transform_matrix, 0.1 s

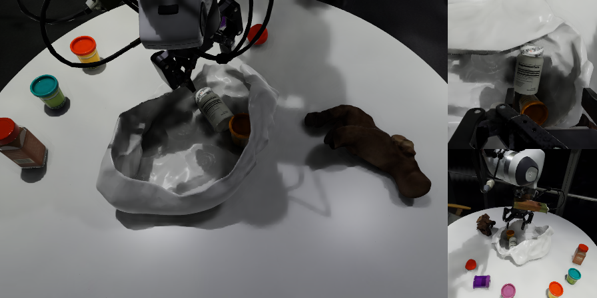R 649 23 139, -12 14 -98, -66 73 18, 73. Camera 1008 52 563, -46 0 -89, -1 100 0
matrix: -0.741 -0.660 -0.123 0.649 -0.671 0.728 0.138 0.023 -0.001 0.184 -0.983 0.139; gripper: 0.073

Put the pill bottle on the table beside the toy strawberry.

matrix: -0.741 -0.661 -0.119 0.656 -0.672 0.729 0.131 0.019 0.001 0.177 -0.984 0.129
